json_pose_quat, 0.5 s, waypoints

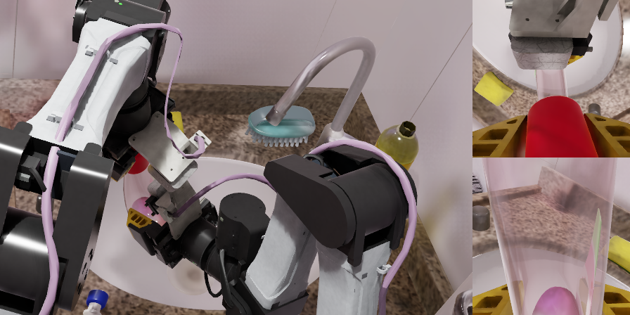R 359 -28 49, 81 53 -24, 58 -75 33, 40. L 340 13 177, 15 -25 -96, -63 72 -29, 39. Camera -250 195 856, 61 -33 -72, -22 -94 25
{"right": {"position": [0.359, -0.028, 0.049], "rotation": [0.071, -0.706, -0.350, -0.612], "gripper": 0.040}, "left": {"position": [0.340, 0.013, 0.177], "rotation": [0.026, -0.346, 0.927, -0.144], "gripper": 0.039}}

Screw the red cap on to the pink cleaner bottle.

{"right": {"position": [0.358, -0.030, 0.044], "rotation": [0.067, -0.713, -0.350, -0.604], "gripper": 0.024}, "left": {"position": [0.341, 0.011, 0.183], "rotation": [0.027, -0.328, 0.932, -0.150], "gripper": 0.037}}
